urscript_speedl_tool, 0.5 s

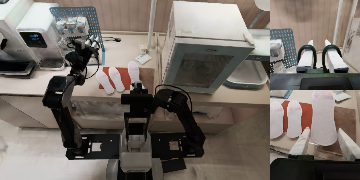R 16 864 552, -15 38 91, 99 0 17, 60. L -220 569 670, 37 -25 89, 92 -1 -38, 28. Camera 966, 1 86 51, 100 -1 0

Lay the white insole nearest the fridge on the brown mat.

speedl(in_tool([-0.086, 0.095, 0.046, -0.30, 0.00, 0.13]), a=5) # right
rq_move(139) # right
speedl(in_tool([0.000, 0.000, 0.000, 0.00, 0.00, 0.00]), a=5) # left
rq_move(229) # left
